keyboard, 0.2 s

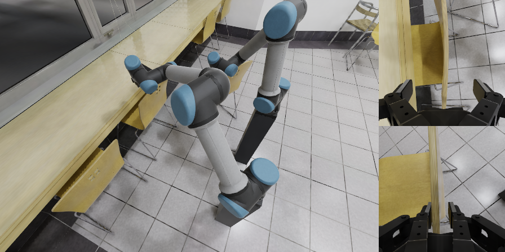R 233 830 1089, 30 86 41, 48 24 -84, 23. L -286 736 852, -4 92 38, 85 23 -47, 85. Camera 887, 0 80 60, 100 0 0

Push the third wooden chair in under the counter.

R> d2 s2 L> x1
